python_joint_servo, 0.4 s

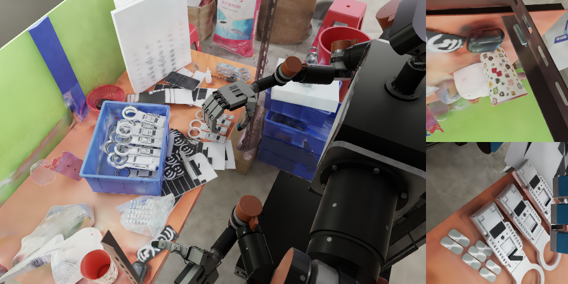R joints 134 -72 -133 -76 -74 -24 117, 445 -129 50, -2 14 -99, -92 -39 -4, 68, tips -101 -54 143, -119 -140 144, -90 -154 141, -63 -170 138. L joints -96 -87 -40 89 95 -130 31, 386 485 148, 94 2 -33, -13 95 -30, 144, tips -105 35 147, -157 204 127, -127 222 126, -95 234 127. Camera 128 617 1039, 28 -53 -80, -88 -47 0
right.servo_j([2.340, -1.264, -2.318, -1.329, -1.286, -0.420, 2.044])
right.gripper.move(0.068)
right.move_thumb(-0.101, -0.054, 0.143)
right.move_index(-0.119, -0.140, 0.144)
right.move_middle(-0.090, -0.154, 0.141)
right.move_ring(-0.063, -0.170, 0.138)
left.servo_j([-1.678, -1.513, -0.705, 1.545, 1.663, -2.275, 0.537])
left.gripper.move(0.144)
left.move_thumb(-0.105, 0.035, 0.147)
left.move_index(-0.157, 0.204, 0.127)
left.move_middle(-0.127, 0.222, 0.126)
left.move_ring(-0.095, 0.234, 0.127)

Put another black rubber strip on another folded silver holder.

right.servo_j([2.336, -1.274, -2.284, -1.297, -1.273, -0.457, 2.019])
right.gripper.move(0.070)
right.move_thumb(-0.100, -0.054, 0.143)
right.move_index(-0.118, -0.139, 0.144)
right.move_ring(-0.062, -0.169, 0.138)
left.move_index(-0.157, 0.205, 0.127)
